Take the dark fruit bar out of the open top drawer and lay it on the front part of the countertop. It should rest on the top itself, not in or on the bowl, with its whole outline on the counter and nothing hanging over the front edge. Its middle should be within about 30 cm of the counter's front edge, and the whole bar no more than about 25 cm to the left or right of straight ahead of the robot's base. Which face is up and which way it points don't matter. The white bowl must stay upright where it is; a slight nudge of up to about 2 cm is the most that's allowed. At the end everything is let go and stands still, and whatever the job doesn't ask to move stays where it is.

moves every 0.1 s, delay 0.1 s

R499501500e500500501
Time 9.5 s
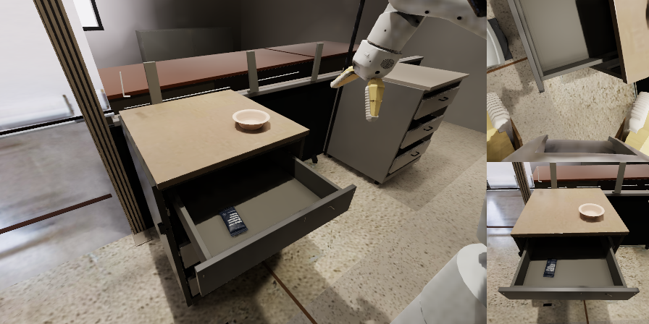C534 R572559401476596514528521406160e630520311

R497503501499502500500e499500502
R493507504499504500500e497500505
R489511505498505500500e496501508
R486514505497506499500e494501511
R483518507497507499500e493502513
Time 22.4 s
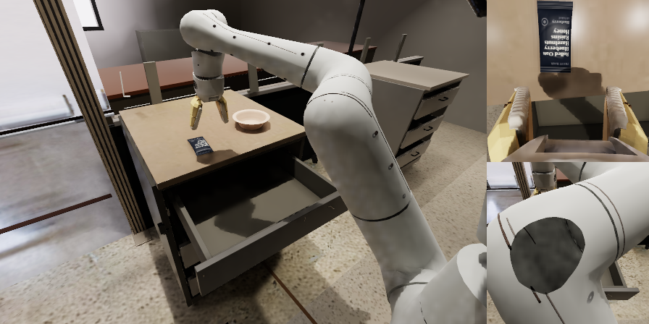C534 R473579417494599509412499453094e545537351

hold
hold
hold
hold
hold
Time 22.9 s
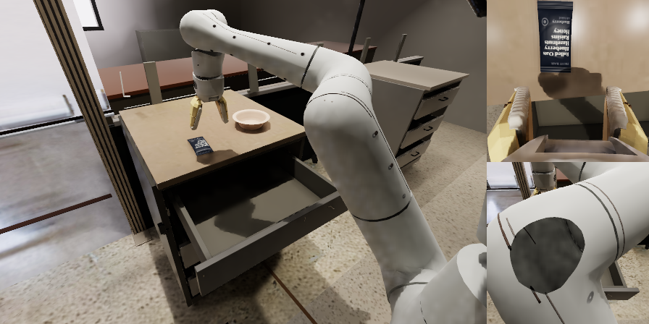C534 R473579417494599509412499453094e545537351

hold
hold
hold
hold
hold
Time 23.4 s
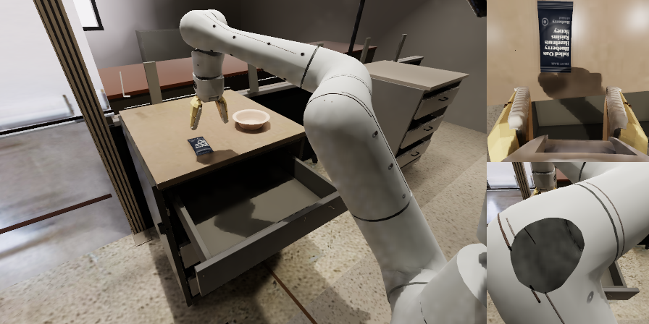C534 R473579417494599509412499453094e545537351

done
